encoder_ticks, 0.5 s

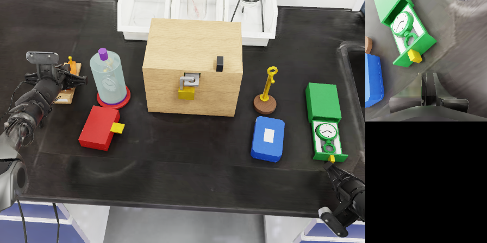R joints -17 112 -41 -45 -28 -105, 422 -358 27, 73 12 -67, -42 -70 -58, 0. L joints 7 154 -122 63 -7 -61, 705 373 49, 92 0 -40, 0 100 0, 0. Camera 17 -17 816, 56 4 -82, 7 -100 0
1851,3326,1577,1538,1726,854,0,2131,3803,657,2764,1965,1360,0

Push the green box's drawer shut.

1876,3395,1423,1438,1790,988,0,2131,3803,657,2764,1965,1360,0
